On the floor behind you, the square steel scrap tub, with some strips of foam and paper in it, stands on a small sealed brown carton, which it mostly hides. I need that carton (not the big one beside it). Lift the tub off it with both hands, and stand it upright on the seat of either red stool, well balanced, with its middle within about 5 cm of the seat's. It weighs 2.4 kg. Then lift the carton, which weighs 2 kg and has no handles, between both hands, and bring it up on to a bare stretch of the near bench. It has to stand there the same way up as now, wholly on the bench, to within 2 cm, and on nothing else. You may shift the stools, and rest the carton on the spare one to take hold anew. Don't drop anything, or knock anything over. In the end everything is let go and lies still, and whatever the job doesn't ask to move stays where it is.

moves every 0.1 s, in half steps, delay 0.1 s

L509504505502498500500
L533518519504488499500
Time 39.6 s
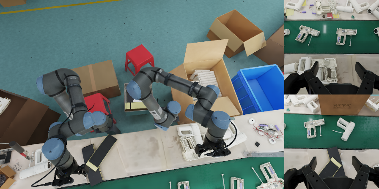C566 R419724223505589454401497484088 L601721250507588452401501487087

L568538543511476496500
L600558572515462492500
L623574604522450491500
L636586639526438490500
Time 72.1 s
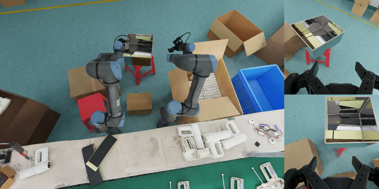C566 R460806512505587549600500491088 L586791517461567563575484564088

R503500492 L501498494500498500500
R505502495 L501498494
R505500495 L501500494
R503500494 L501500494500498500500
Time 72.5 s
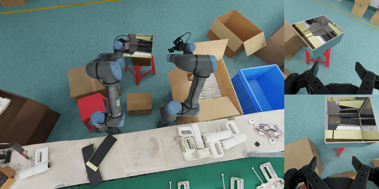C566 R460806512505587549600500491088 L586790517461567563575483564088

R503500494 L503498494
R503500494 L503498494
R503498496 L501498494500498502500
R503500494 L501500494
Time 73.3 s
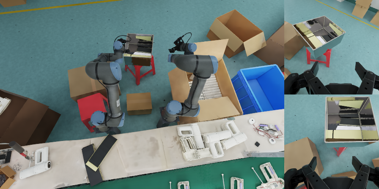C566 R460805511505587549600500491088 L587789515459566563574483565088

R503502496
R503502496
hold
hold
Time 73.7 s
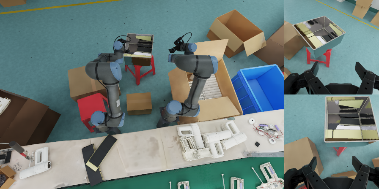C566 R460805510505587548600500491088 L587789515459566563573483566088

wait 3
R500514500
R500554498498504502500
R499614492495510505500
R497678477491516507500
R497726457489518508500
R495764430487522508500
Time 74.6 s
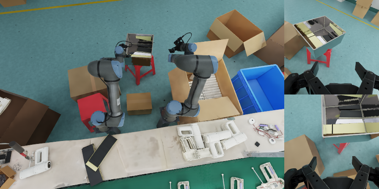C566 R460826508505589545599503484088 L587789515459566563573483566088

R493788400485524508500
R495690426489516504500
R495692402489518504500
R497714366487522506500
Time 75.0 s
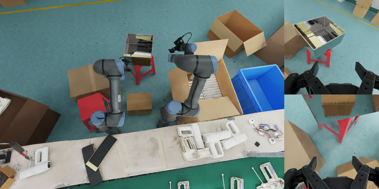C566 R459869493506593537596505472088 L587789515459566563573483566088

R497690378489520504500
R497676362489520504500
R496680327489522504500
R498660342487520504500
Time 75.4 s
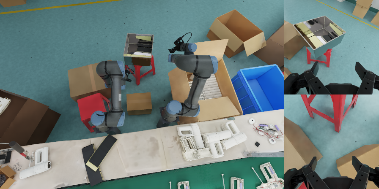C566 R459903470508595531591506459088 L587789515459566563573483566088

R499636338488518502500
R500628318488522502500
R501656247485528504500
R504618264488526502500
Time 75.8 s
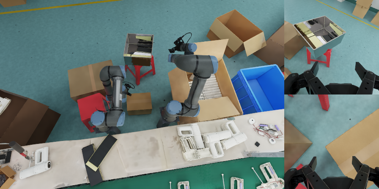C566 R459931436509597521584504446088 L587789515459566562573483566088

R504586290488522500500
R505560325490518500500
R503538367492514499500
R503520417496508499500
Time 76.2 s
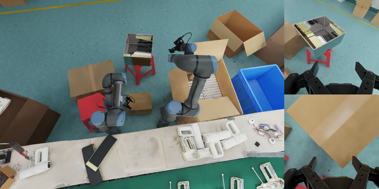C566 R460945403511598514577501436088 L587789515459566562573483566088

R502508462
R502502490
R499502496
hold
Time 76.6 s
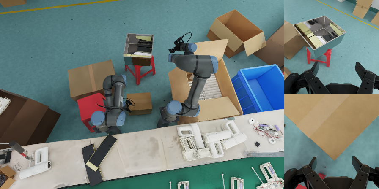C566 R460947393511599512575499433088 L587789515459566562573483566088

hold
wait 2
L496510501498498498500
L481540507497492493500
L459586514492482487500
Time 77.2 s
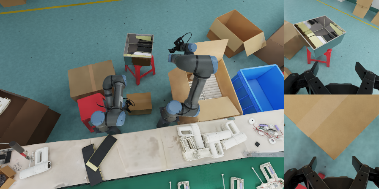C566 R460947392511599512575499433088 L587791515459567562573483566088

L436632520489470478500
L416674517486460474500
L400710507485450469500
L386742488481442467500
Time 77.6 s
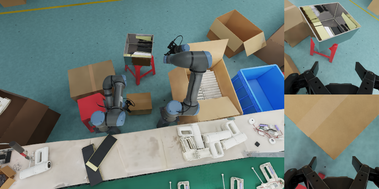C566 R460947392511599512575499433088 L577811518458575551559480578088

L380764465479432464500
L380780439479426466500
L424682454487450480500
L429684436485450479500
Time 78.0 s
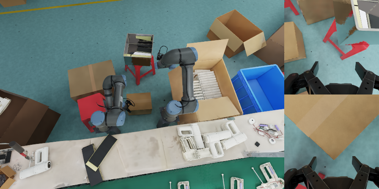C566 R460947392511599512575499433088 L554862511461590520514484598088

L427706410483440479500
L436680419485448481500
L450672407484446485500
L455680388482442483500
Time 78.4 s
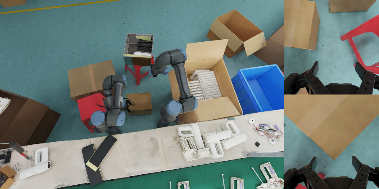C566 R460947392511599512575499433088 L543895497468595500481494598088

L450736342476422482500
L470706342478430484500
L486674354479436489500
L497638374481448491500
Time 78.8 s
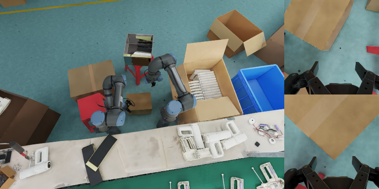C566 R460947392511599512575499433088 L536928474481596479446508584088

L505600406485460494500
L505560440490476496500
L502526474496488499500
L499506494
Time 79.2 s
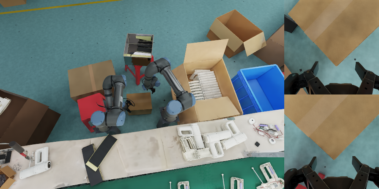C566 R460947392511599512575499433088 L536949454493593465426519564088

hold
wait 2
R500512500 L500510502
R500524500 L502522502
R500534500 L502530502
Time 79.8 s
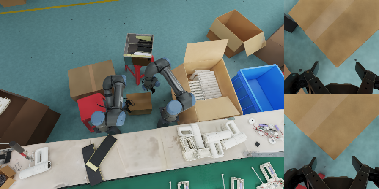C566 R460949392511599512575499433088 L536950454493593465425519564088

R500524500 L502522502
R500524500500500500490 L502522502500500500490
R500526500500500500490 L502524502500500500490
R500532498500500500490 L502530502500500500490
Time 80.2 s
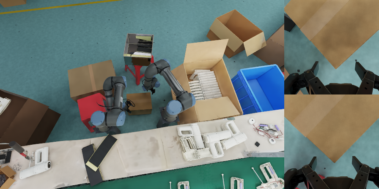C566 R460953392511599512575499433083 L537955454493593465425518564082

R500524498 L502524502
R498522498500500500483 L502524500500500500483
R498522500500500500483 L502522500500500500483
R498522500500500500483 L502522500500500500484
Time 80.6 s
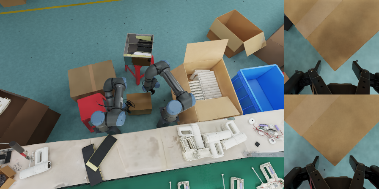C566 R460958392511599512575499433070 L537959455493593465425519564069

R500520500 L502520502
R500518500 L502518500
R500516500 L500514502
R500504500500500500493 L500506502500500500493
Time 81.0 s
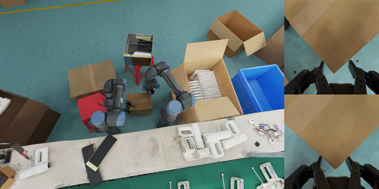C566 R460961392511599512575500433060 L537962455493593465425518564060

R500496500500500500493 L500498502502500500493
R501492504500500500493 L498494500500500500493
R502492510 L496492499
R504494511 L492492501
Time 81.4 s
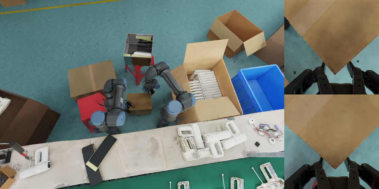C566 R460961392511599512575499433053 L537963454493593465425519564053

R505496507 L492492499
R505498507 L494492499
R503496507 L496492499
R505496509 L494492499
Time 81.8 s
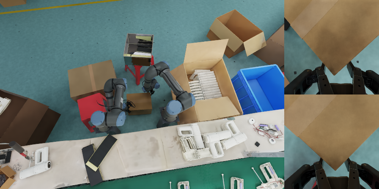C566 R460961392511599512575499433053 L536962454493593465425519564053

R505496509 L492494501
R504496511 L492494501
R506494513 L490494500
R506492513500500500460 L490492498502500500460
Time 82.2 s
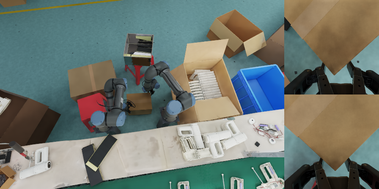C566 R460961392511599511575499434053 L537961453494593465425519564053

R506490513502500498460 L490490500502500500460
R506486513502500498460 L490486500500500502460
R506480515 L490482500
R506484513 L492486499
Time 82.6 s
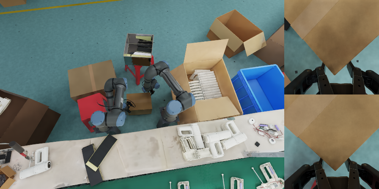C566 R460960392510599510575499434053 L536960454494594466425519564053

R504490515 L492492499
R506496515 L492496501
R506494515 L492496499
R506494515 L492496499
R506494515 L492496499
R504496515 L490496498
R504496515 L490496498
R510480514 L491482505
R517466511504496499490 L492468511500496502490
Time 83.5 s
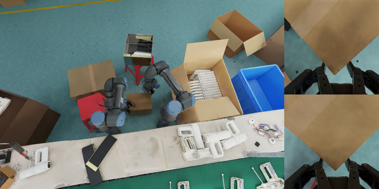C566 R460959392510599510575499434053 L536959453494594465425519564053

R529440509504490499490 L495444521500490502490
R537426510504486499490 L496428528500486502490
R545402513504484499490 L498404536500484500490
R546388515504484499490 L500392538500482500490
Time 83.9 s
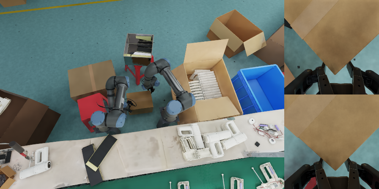C566 R465949391510599510579498439053 L537949457496594465421519559052

R548378518504484499490 L500382540500484500490
R546378517504486499490 L500380538500484502490
R544376519504486499490 L498378538498486502460
R539376520504488499490 L498380536498486502460
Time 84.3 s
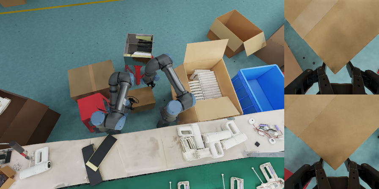C566 R472928391509599512585499447052 L537929465500594465416519551050

R537374522504488501490 L499378534500488500460
R535376522502490500490 L499378530500490500490
R531384519502490498490 L496388526500492500490
R526396516502492498490 L495400521498492502490
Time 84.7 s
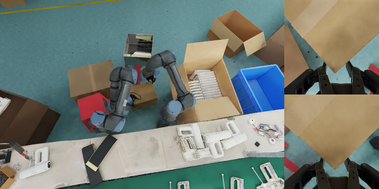C566 R478907393507599512588499453051 L538907471502594465412519544048

R520420513504494499490 L494424513500494502490
R516438513 L496440510
R510468512 L498470502
R508482511 L496486499
